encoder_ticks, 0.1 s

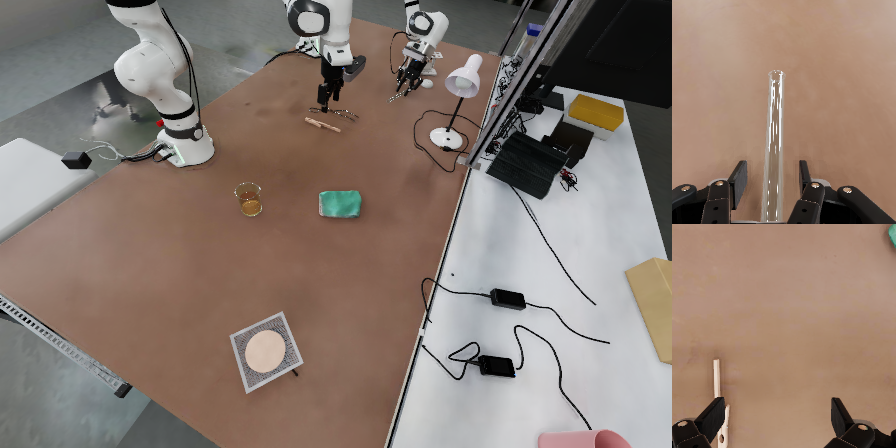R joints 9 1 24 -129 0 130 35, 435 -241 190, 0 0 -100, -2 -100 0, 89. L joints 22 43 -33 -108 -17 136 118, 573 331 21, -19 -54 -82, -95 33 0, 49. Camera 825 -1092 760, -20 55 -81, 90 43 7
2152,2059,2321,583,2043,3522,2445,89,2302,2539,1670,815,1850,3595,3388,49

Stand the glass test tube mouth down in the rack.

2151,2059,2321,583,2043,3522,2445,89,2300,2543,1672,816,1852,3598,3389,44
